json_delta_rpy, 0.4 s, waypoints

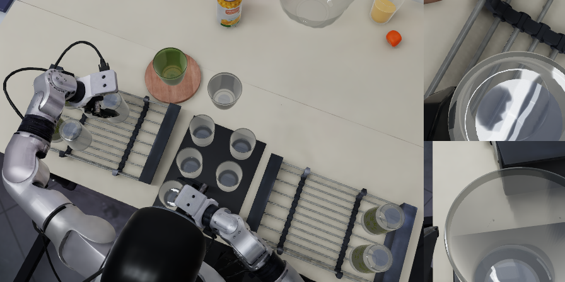R 164 80 62, 14 89 -43, 99 -15 0, 75. L 312 292 81, 30 -47 -83, -84 -53 -1, 54. Camera 41 -69 1020, 27 11 -95, 38 -93 0

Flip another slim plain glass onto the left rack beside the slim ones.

{"right": {"position": {"x": -0.1, "y": 2.2, "z": 0.0}, "rotation": {"roll": 0.4, "pitch": -0.4, "yaw": 0.4}, "grip": 0.41}, "left": {"position": {"x": -1.9, "y": 1.3, "z": -7.8}, "rotation": {"roll": 0.5, "pitch": 0.4, "yaw": -0.4}, "grip": 0.23}}
